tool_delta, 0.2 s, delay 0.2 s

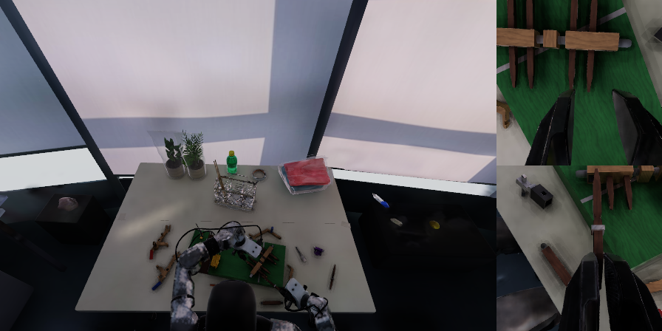R 160 995 274, -64 60 49, 61 0 79, 6. L 25 968 396, 31 93 -18, -56 3 -83, 29. Camera 1073, 2 73 69, 100 -3 0

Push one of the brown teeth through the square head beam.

R500500500500500500494 L501497513496489505501
